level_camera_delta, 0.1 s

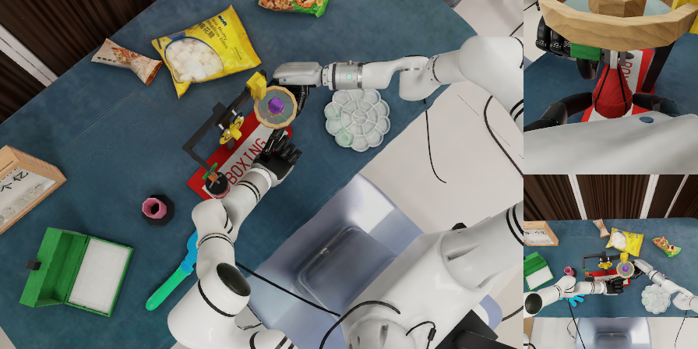R 42 948 324, -42 48 -78, -90 -6 44, 43, tips 0 96 124, -12 134 148, -18 69 92, -34 75 80, -51 77 69. L 59 900 293, 24 -33 91, 20 94 29, 13, tips -3 100 113, 16 116 144, 20 69 88, 37 74 78, 53 77 69. Camera 1052, 1 98 19, 100 -1 0

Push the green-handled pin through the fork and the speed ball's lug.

R501501502500500500457t500500501i500499500 L498500501500501500487t500500500i500500500
